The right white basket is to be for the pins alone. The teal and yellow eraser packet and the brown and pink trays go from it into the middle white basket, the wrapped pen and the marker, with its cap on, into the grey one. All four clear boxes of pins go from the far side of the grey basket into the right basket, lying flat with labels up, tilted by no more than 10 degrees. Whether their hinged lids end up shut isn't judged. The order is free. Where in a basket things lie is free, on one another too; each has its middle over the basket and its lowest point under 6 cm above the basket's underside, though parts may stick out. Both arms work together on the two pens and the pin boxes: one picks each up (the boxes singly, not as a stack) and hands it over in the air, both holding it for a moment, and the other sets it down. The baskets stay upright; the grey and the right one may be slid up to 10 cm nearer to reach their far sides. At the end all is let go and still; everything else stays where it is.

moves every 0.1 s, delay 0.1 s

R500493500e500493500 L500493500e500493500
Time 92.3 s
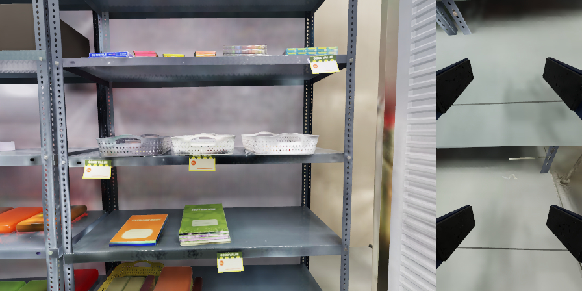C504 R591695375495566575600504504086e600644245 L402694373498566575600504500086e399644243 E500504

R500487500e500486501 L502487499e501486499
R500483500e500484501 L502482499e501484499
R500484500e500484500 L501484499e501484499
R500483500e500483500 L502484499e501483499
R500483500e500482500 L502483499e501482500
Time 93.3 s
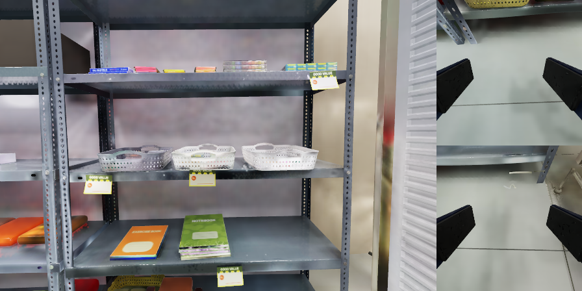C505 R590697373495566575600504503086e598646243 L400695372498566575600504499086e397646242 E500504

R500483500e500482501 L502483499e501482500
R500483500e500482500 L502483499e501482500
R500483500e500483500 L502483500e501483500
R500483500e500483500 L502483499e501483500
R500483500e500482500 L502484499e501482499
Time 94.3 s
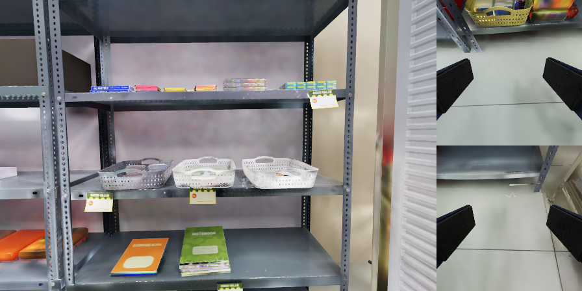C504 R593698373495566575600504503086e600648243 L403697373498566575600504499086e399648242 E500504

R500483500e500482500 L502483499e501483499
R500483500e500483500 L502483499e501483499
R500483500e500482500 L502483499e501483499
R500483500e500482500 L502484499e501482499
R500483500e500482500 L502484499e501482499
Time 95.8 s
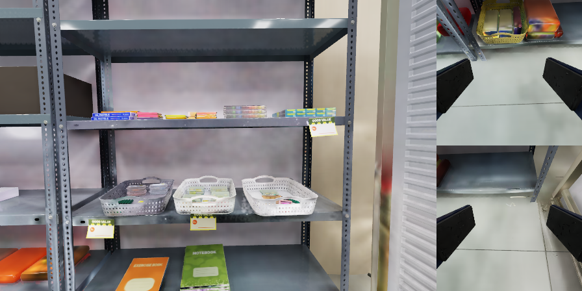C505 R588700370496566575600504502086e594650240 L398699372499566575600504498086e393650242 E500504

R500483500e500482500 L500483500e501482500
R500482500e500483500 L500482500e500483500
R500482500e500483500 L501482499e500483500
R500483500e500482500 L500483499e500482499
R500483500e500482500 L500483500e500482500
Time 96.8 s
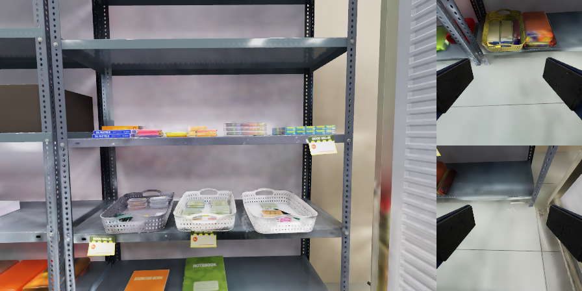C504 R590698370496567575600504502086e597647240 L401696372499566575600504498086e396647242 E500504

R500482500e500482500 L500483500e500482500
R500483500e500482500 L500482500e500482500
R500483500e500483500 L500482500e500483500
R500482500e500483500 L500483500e500483500
R500482500e500482500 L501483499e500482499
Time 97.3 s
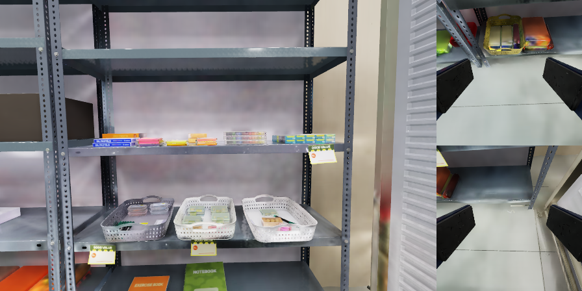C504 R591693373495566575600504504086e601642243 L402691371497566575600504500086e399642240 E500504

R500483500e499482500 L501482499e501482499
R500483500e499482500 L500482500e501482500
R500482500e500482500 L500483500e500482500
R500482500e500483500 L500483500e500483500
R500483500e500483500 L500483500e500483500
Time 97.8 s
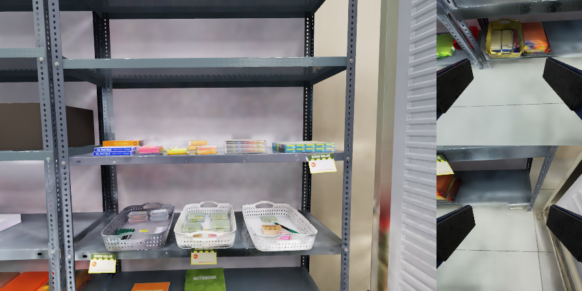C504 R592699373495566575600504503086e600648243 L402697372498566575600504500086e399648242 E500504

R500483500e500482500 L501482500e500482500
R500488500e500488500 L500488500e500488500
R500495500e500495500 L500495500e500496500
Re500499500 Le500499500
Re500499500 Le500499500
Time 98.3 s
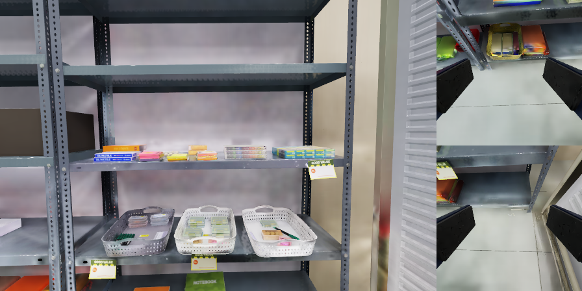C504 R591693374494566575600504504086e600642244 L401692371497566575600504500086e399642241 E500504

Re500499500 Le501499500
Re500499500 Le501499500
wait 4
R500493500e500493500 L500493500e500493500
R500486500e500486500 L500486500e500486500
R500482500e500482500 L500482500e500482500
R500482500e500482500 L500482500e500482500
R500482500e500482500 L500482500e500482500
R500482500e500482500 L500482500e500482500
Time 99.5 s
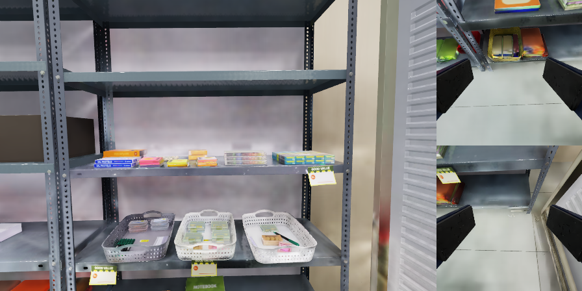C504 R592693374495566574600504504086e601642244 L402691372497566575600504500086e400642242 E500504

R500482500e500482500 L500482500e500482500
R500483500e500483500 L500483500e500483500
R500483500e500483500 L500483500e500483500
R500482500e500482500 L500483500e500482500
R500482500e500482500 L500482500e500482500
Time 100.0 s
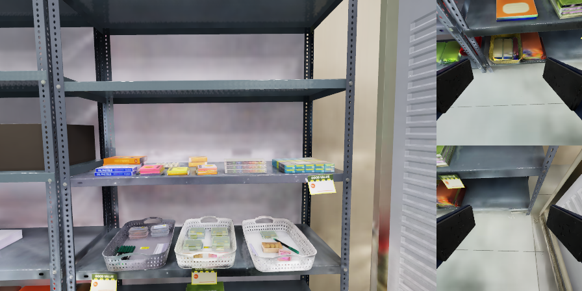C504 R591694372495566575600504503086e599644242 L401693371498566575600504499086e398644241 E500504

R500482500e500482500 L500482500e500482500
R500484500e500484500 L500484500e500484500
R500491500e500491500 L500491500e500491500
R500497500e500497500 L500497500e500497500
Re500500500 Le500500500
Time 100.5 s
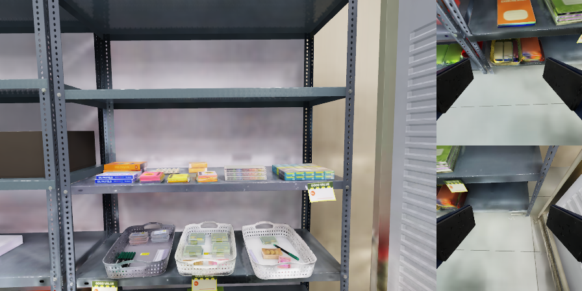C504 R592695372494566574600504504086e602645242 L403694369497566575600504501086e401644239 E501507

Re500500500 Le500500500
Re500500500 Le500500499
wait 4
E550689
E550689
E518643
E501572
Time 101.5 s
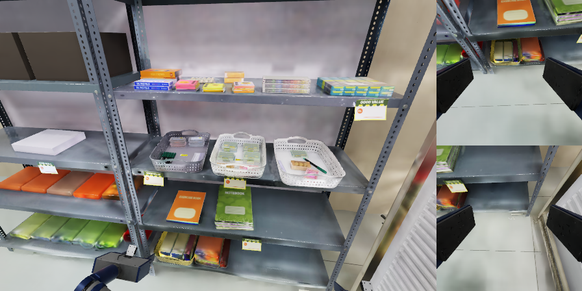C528 R610693350507566574599504487086e597642220 L423691380510566574598504483086e398642252 E510529

E500517
hold
hold
R493492499 L496491499
R485484498499499500500 L492483499501499500500
R472469498498498500500 L484468498503499499500
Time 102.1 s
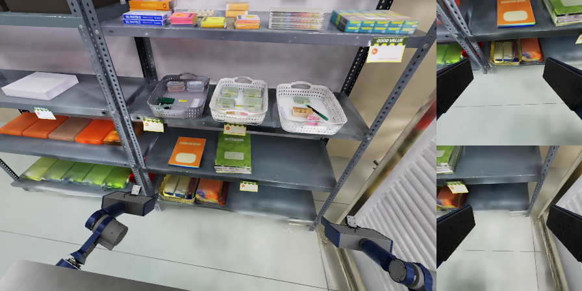C542 R609685352508567574599504486086e595637223 L423684383511566575598503483086e397637255 E510542

R462457497498498499500 L478454497504499499500
R457453497498498499500 L475449497504498499500
R456452497498497500500 L475447497505498499500
R456451497498497500500 L474446498505498499500
R456451497498498500500 L474446498504498499500
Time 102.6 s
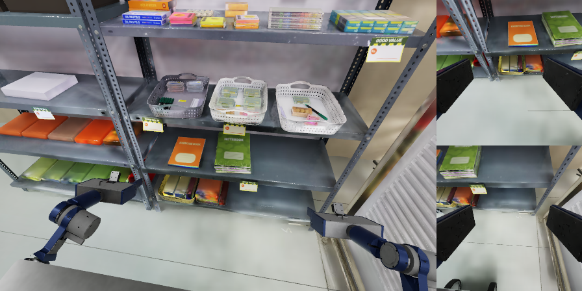C542 R588663349505570571600502491086e581637228 L411658381509559580599503486086e388635253 E510542

R455450497498498500500 L475445497504498499500
R456450497498497500500 L475445497505498499500
R456450497498497499500 L474445498505498499500
R455450497497498499500 L474445498504499499500
R455449498498498500500 L476447498504499499500
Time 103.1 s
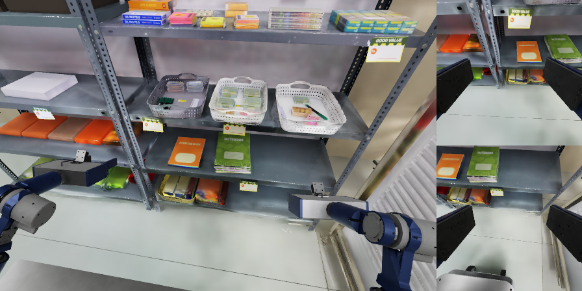C542 R563637347502574568600501496086e562629243 L397628379507552585600502490086e376630257 E510542

R456449498498497500500 L477449498505498499500
R457451497498497500500 L483463498503499499500
R457452497498498500500 L490476499502499499500
R469465498 L495488500
R480476499500498500500 L499497500
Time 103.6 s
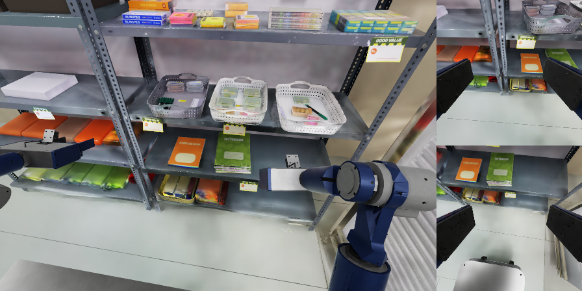C542 R540611345500576565600500500086e546614259 L388608378506547588600500493086e366624264 E510542

R491489499
R498496500
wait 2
B505499499
B510498498
B514498497
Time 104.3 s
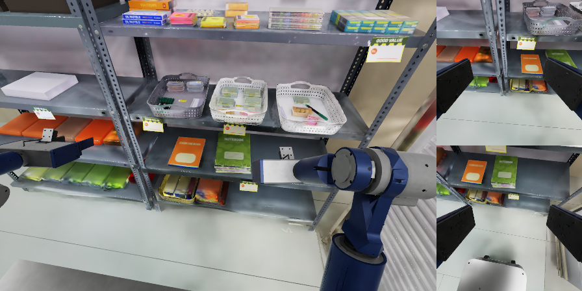C542 R537607345498576565600501502086e544610262 L388608378506547588600500493086e366624264 E510542

B518497497
B518496498
B519496498
B519495497
B519495497
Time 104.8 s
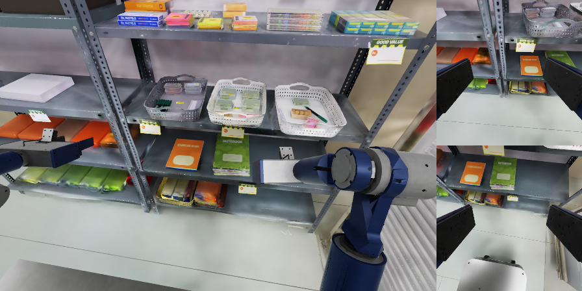C542 R538607343499576565600501501086e545610260 L389608377506547588600500493086e368624262 E510542

B519495497
B518496497
B518496497
B518496498
B519496498
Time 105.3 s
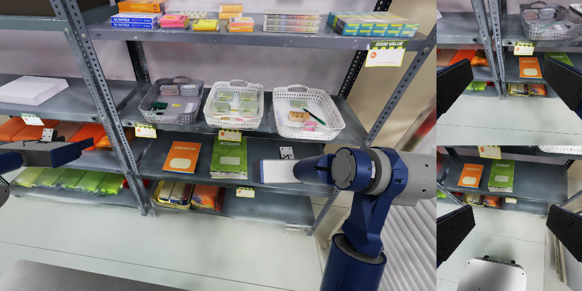C542 R539608342499576565600501501086e546611259 L390609377506547588600500493086e368625263 E510542

B519495497
B519495497
B519495497
B518496498
B518496498
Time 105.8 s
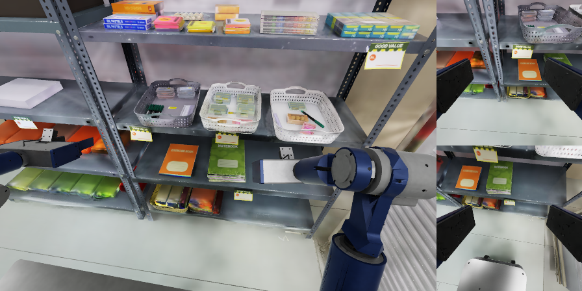C542 R537607342499576565600501501086e544610259 L389608377506547588600500493086e367625262 E510542

B518496497
B519496497
B519496497
B519495497
B519495498
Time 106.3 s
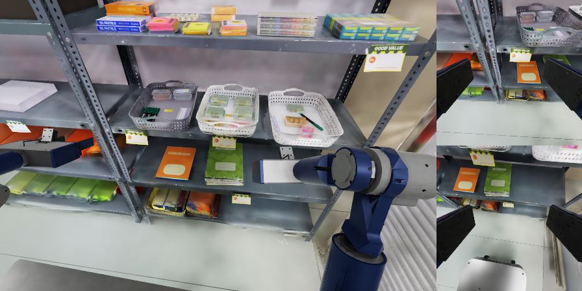C542 R536605347498576565600501502086e543608264 L387606381506547588600500493086e365622267 E510542

B518495498
B518496497
B518496497
B519496497
B519496497
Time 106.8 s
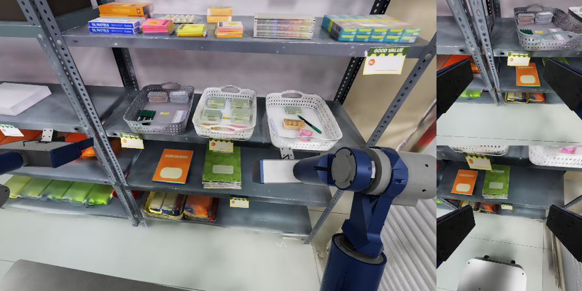C541 R537606344498576565600501502086e544609261 L388607377506547588600500493086e367623263 E510542

B519495498
B519495498
B519495497
B519496497
B519496497
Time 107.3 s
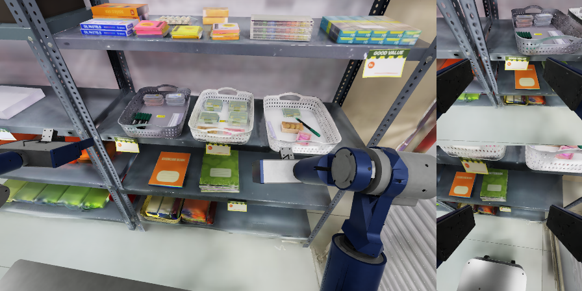C542 R536603343498576565600501502086e543606260 L386604376505547588600500494086e366620261 E510542

B518496497
B518496497
B518496497
B518496498
B519495498
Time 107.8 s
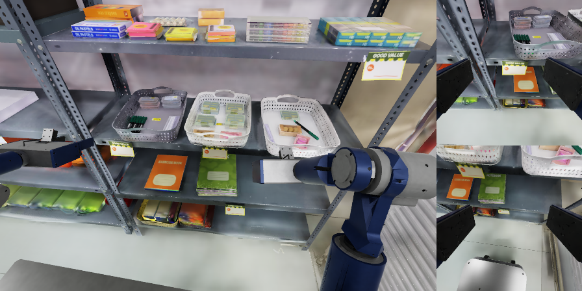C542 R536603343499576565600501501086e543606260 L387604377506547588600500493086e366620263 E510542

B519495497
B519495497
B519496497
B519496498
B519496498
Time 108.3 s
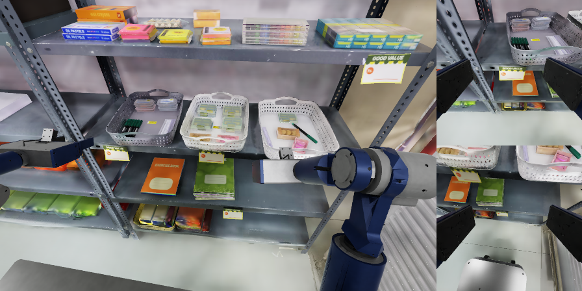C542 R534606341499576565600501501086e540609258 L385607375506547588600500493086e363624261 E510542

B519496497
B518495497
B518495497
B518495497
B519496497
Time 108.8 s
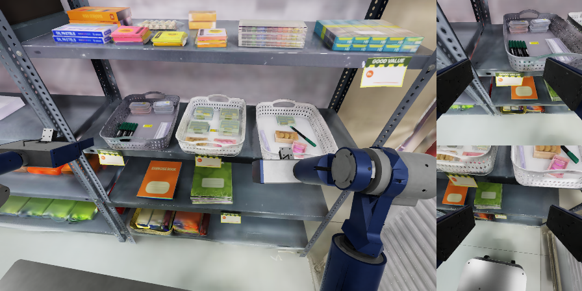C542 R540606344498576565600501502086e546609261 L391607378506547588600500493086e369623264 E510542

B519496497
B519496498
B519496498
B518496497
B518496497
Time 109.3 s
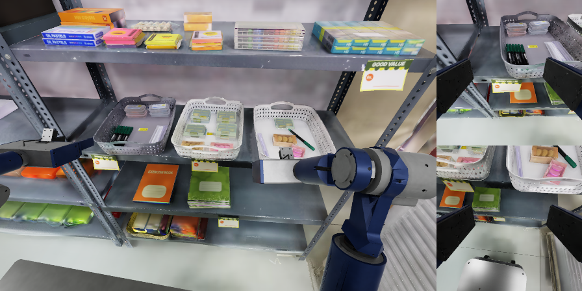C541 R540606345499576565600501501086e546609261 L391607379507547588600500492086e369623265 E510542

B518495497
B519495497
B519495498
B519496498
B519496497
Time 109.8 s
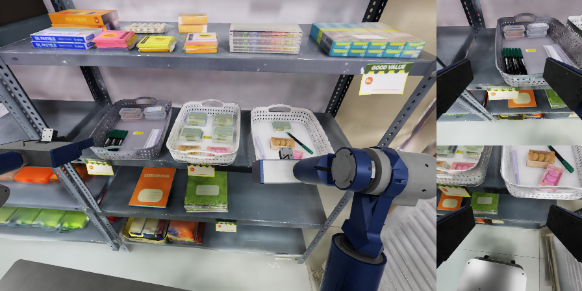C541 R539605343498576565600501502086e546608259 L390606376506547588600500493086e369622262 E510542

B519496497
B519496497
B519496497
B518496498
B518495498
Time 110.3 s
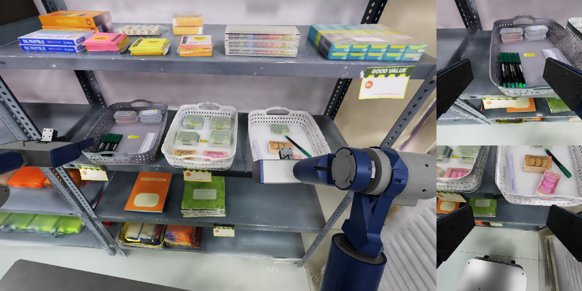C542 R538605341499576565600501501086e545608258 L389606376506547588600500493086e367622261 E510542

B518495497
B519495497
B519496497
B519496497
B519496498
